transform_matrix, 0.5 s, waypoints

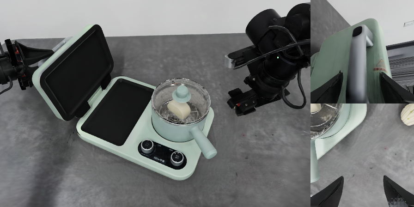R 288 -211 191, 12 6 -99, 42 -91 0, 50. L 445 277 217, 54 -83 -17, -13 -27 95, 46. Camera -40 17 629, 62 -2 -78, -3 -100 0
right matrix: 0.900 0.417 0.124 0.288 0.413 -0.909 0.059 -0.211 0.137 -0.002 -0.991 0.191; gripper: 0.050
left matrix: 0.835 -0.126 0.536 0.445 0.491 -0.272 -0.828 0.277 0.250 0.954 -0.165 0.217; gripper: 0.046

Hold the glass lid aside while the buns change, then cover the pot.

right matrix: 0.900 0.417 0.125 0.289 0.413 -0.909 0.055 -0.212 0.136 0.003 -0.991 0.191; gripper: 0.051
left matrix: 0.837 -0.125 0.533 0.451 0.488 -0.272 -0.829 0.303 0.249 0.954 -0.167 0.227
